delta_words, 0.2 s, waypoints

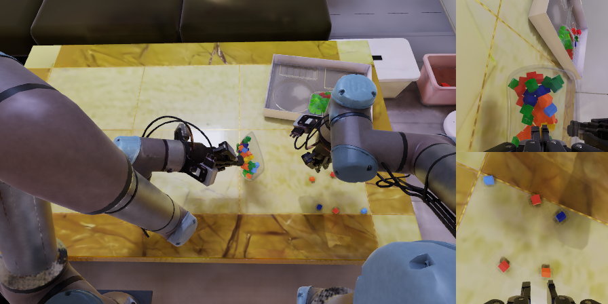R 219 781 388, 0 100 0, -93 0 -36, 19. L -1 753 392, 82 53 19, 52 -85 12, 4. Camera 857, -4 87 49, 100 4 0

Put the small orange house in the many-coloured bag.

R left 16 down 11 away 3 cw 5 open 1 L right 8 up 2 near 9 tipright 2 close 4
